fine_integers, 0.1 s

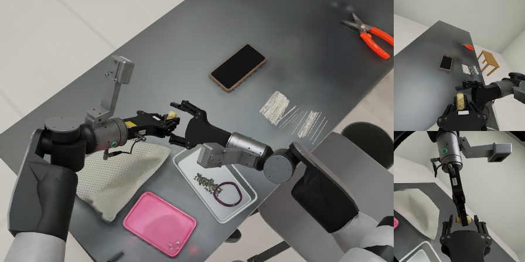R 474 -200 151, 95 31 -8, 30 -73 62, 59. L 478 -196 153, -13 -82 -56, -94 -8 34, 20. Camera 127 62 965, 32 -31 -90, -70 -72 0
47443,-20020,15065,18963,10210,19521,5885,47795,-19620,15291,17608,-13502,5598,1987

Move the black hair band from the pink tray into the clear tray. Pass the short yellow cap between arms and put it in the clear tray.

46960,-19939,15240,18925,10261,19562,6040,47853,-19602,15232,17644,-13503,5605,0
